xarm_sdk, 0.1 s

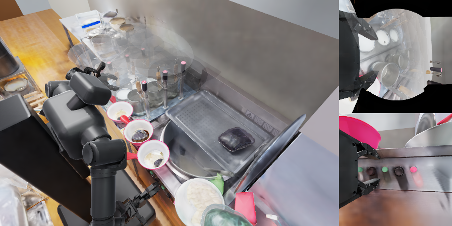R 180 -280 -85, 100 0 0, 0 0 -100, 74. L 373 429 144, 75 -32 -57, -40 -92 -1, 108. Camera -37 -647 1078, 42 51 -76, 77 -64 0
right.set_servo_cartesian([180.1, -280.1, -84.9, -90.3, 0.2, -89.9])
right.set_gripper_position(583)
left.set_servo_cartesian([373.2, 429.2, 143.8, -178.7, -54.9, -24.9])
left.set_gripper_position(850)

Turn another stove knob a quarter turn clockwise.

right.set_servo_cartesian([180.0, -270.1, -86.0, -90.1, -5.6, -89.9])
right.set_gripper_position(438)
